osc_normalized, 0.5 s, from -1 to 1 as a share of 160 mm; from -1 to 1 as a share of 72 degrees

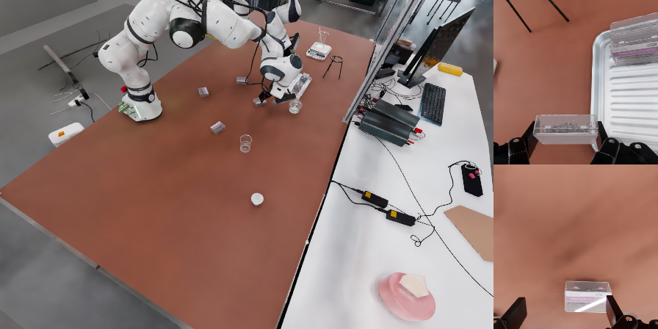R 532 -127 53, -36 27 -89, -59 -81 -1, 89. L 519 307 67, 45 40 -80, 5 -90 -42, 68. Camera 860 -1152 860, -22 55 -81, 89 46 7

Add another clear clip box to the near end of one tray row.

[-0.012, -0.015, -0.002, 0.013, 0.012, -0.009, -0.99, 0.202, -0.363, -0.059, -0.253, -0.135, -0.086, 0.38]
